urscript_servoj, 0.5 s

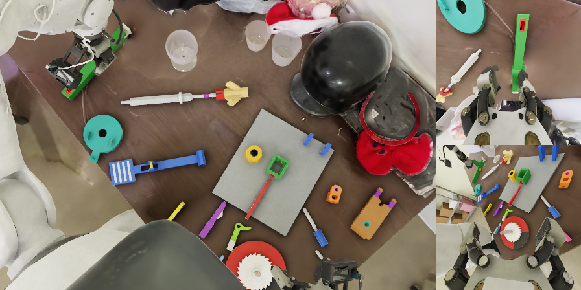R joints -112 -55 104 -129 -12 -24 66, 278 -155 159, 31 81 -50, 63 -57 -53, 120. L joints -44 -43 94 -89 131 4 44, 301 486 96, -20 -3 -98, -10 99 -1, 39. Camera 203 -3 1264, 13 12 -98, 69 -72 0
servoj([-1.9480, -0.9521, 1.8202, -2.2431, -0.2146, -0.4133, 1.1509]) # right
rq_move(0) # right
servoj([-0.7734, -0.7547, 1.6462, -1.5515, 2.2852, 0.0633, 0.7738]) # left
rq_move(172) # left

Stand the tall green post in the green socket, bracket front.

servoj([-0.7523, -0.7468, 1.6607, -1.4928, 2.3163, 0.1193, 0.7943]) # left
rq_move(170) # left
